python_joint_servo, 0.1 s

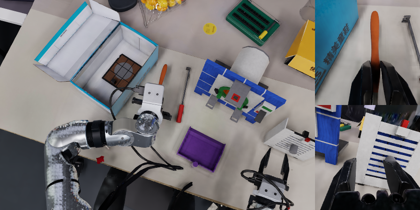R joints 0 -71 31 -13 42 -23 -32, 327 -248 84, 100 2 0, 2 -96 27, 36. L joints -58 48 -58 -13 -101 13 73, 372 110 48, 79 13 -59, 15 -99 -1, 12. Camera 140 12 807, 25 11 -96, 39 -92 0
right.servo_j([0.008, -1.238, 0.540, -0.233, 0.741, -0.409, -0.556])
right.gripper.move(0.036)
left.servo_j([-1.014, 0.840, -1.015, -0.234, -1.761, 0.234, 1.270])
left.gripper.move(0.012)

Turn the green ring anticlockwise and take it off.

right.servo_j([-0.081, -1.161, 0.605, -0.195, 0.470, -0.351, -0.627])
left.servo_j([-0.952, 0.978, -0.902, -0.378, -1.794, 0.403, 1.097])
left.gripper.move(0.000)
